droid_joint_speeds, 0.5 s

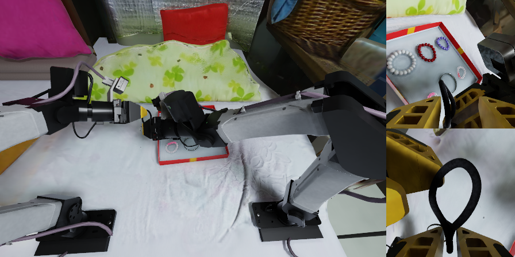R joints 57 99 55 16 -8 40, 246 118 146, 35 81 -46, 52 -58 -62, 9. L joints -10 67 40 -14 50 -11, 274 132 190, 35 -83 -43, -54 -55 63, 32. Camera -75 -1 556, 61 -6 -79, -5 -100 3

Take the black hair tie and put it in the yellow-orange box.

[0.00, 0.00, 0.00, 0.00, 0.00, 0.00, 1.00, -0.01, 0.00, 0.00, -0.01, 0.00, 0.00, 0.65]
